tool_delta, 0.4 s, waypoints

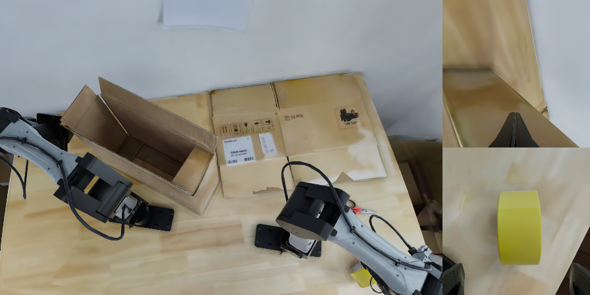R 408 820 -23, 22 96 15, 54 1 -84, 78. L -418 760 350, 19 82 54, 11 -56 82, 0. Camera 970, 0 93 36, 100 0 0

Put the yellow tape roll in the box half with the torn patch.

R500503534502500500501 L499500500500501500500
